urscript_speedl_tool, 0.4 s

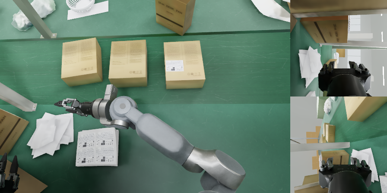R -394 710 269, -92 34 19, 33 94 -7, 59. L -544 690 75, -14 10 98, -2 -99 10, 49. Camera 872, -8 92 39, 100 9 0

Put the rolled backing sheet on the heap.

halt
